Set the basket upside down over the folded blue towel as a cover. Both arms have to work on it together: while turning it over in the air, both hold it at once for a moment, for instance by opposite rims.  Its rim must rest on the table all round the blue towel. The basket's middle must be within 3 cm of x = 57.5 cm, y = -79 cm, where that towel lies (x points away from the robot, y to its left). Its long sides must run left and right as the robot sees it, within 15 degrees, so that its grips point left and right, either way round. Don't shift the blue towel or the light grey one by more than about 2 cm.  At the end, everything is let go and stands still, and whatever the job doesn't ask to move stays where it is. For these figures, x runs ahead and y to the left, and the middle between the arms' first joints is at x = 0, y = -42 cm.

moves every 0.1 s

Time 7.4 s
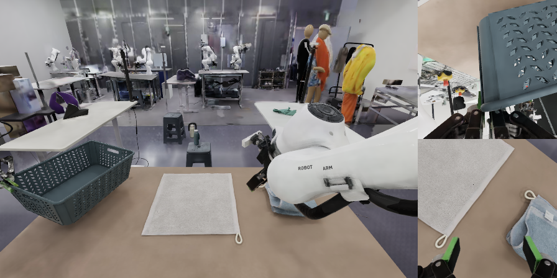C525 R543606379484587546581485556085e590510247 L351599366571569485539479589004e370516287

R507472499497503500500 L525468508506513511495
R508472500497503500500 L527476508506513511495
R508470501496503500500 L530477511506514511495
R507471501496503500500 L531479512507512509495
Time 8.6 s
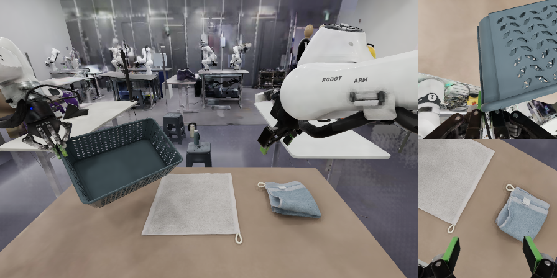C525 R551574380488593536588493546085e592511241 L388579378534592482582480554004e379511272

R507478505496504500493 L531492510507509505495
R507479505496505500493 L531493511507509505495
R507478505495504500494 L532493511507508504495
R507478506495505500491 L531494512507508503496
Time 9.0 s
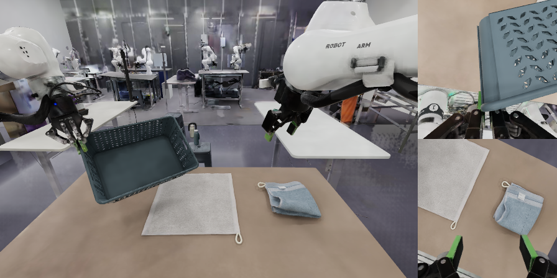C525 R554565382490594531591496540078e591511245 L401577383526596487590481540004e382511271

R506479507495505500491 L531494512507508503496
R506480507494505500491 L532494511507508503496
R504487504496503500500 L518496508505505502496
R502490506496504500490 L518497508505505501495
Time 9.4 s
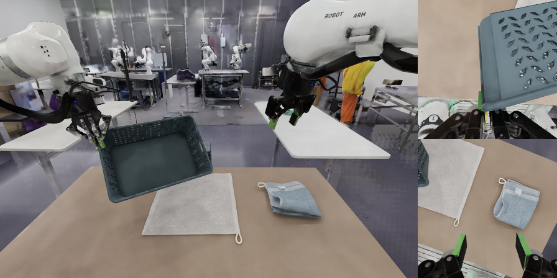C525 R556558385491596526594499535068e589510252 L413575386521597493594482529004e383511272

R501490507495505500490 L523497511506506502496
R502485509494506500492 L537497513507508502496
R502490506496504500500 L522498508504504502495
R498495504497503500492 L516498509504504501495
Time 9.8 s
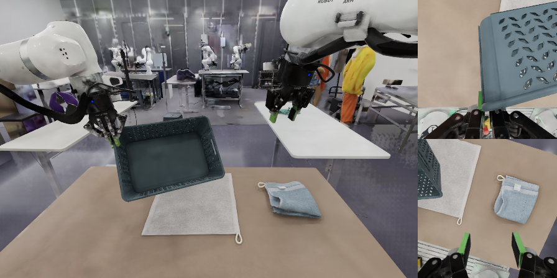C525 R556554387492598520596502528058e587509259 L423575389518598498597483519004e385511273

R496496505496504500492 L523496510506507501495
R496495509494505500494 L538496511508508501495
R498497507496503500500 L521499508505504501495
R496499505497503500495 L516498509504504501495
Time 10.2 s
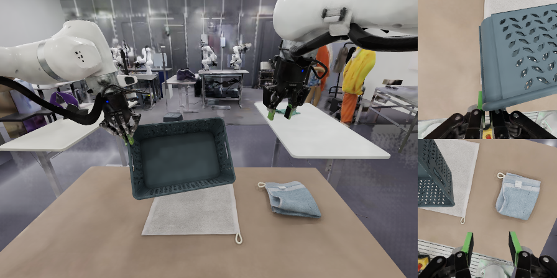C525 R555553390493599515597503522051e586510266 L434575392516599505598483508004e387511274

R493500504497505501495 L524498511506507501495
R491501507495505501495 L539498512508508501495
R495501506497502500500 L521499507504504500495
R494501504497502500500 L515498508504504500495
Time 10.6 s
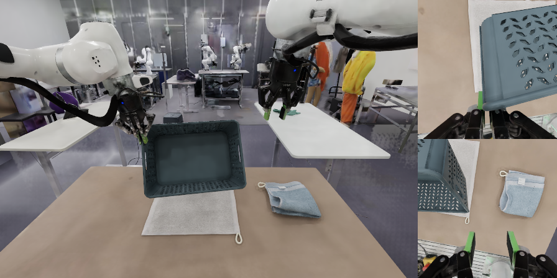C525 R552554392493599510598505517045e585510271 L445575396516598511599484498004e390512277

R493502502498503500500 L521497510506506500495
R492504504497503500500 L532499510507506500496
R493503504498503500500 L524500508505504500496
R495501502498502500500 L513497508504503500496
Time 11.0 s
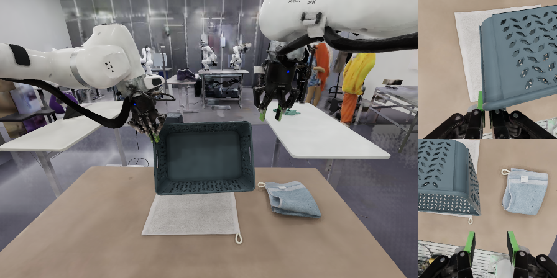C525 R549556394494600508599505513045e584511275 L455575398517597517598485489004e391512278

R496501501 L512497506503503500496
R497502502499501500500 L512498505503503500496
R497501502 L510499505502502499496
R497501501499501501500 L508498504502502499496
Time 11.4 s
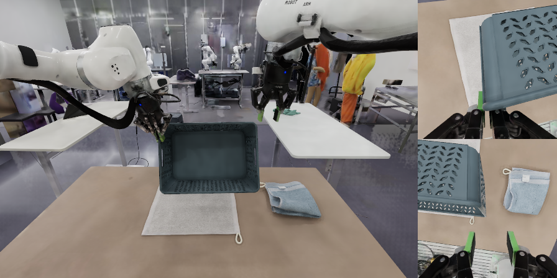C525 R548556394494600507599506512045e583511276 L459575400517597519598486485004e392513280

R497501501 L508498504
R498501501 L509498504502502499496
R498500501499501500500 L508498504
L505498503502501500496
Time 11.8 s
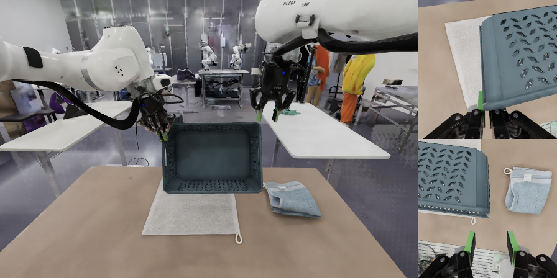C525 R547557395493600506599506511045e583511277 L462575400518596520597486482004e393513280

L503498502
L501498503
L501498502
L501498502
L501497502
L501497502
L501498502
L500498502
L500498502
L501498502
L501498502
L501498502
L501498502
R498515501 L501498502
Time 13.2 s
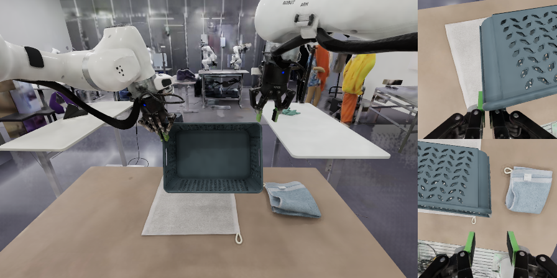C525 R547557395493600505599506510045e583512277 L462575401518596521597486482004e393513280

R496530501500499499500
R496525502
R497521502
R499522503
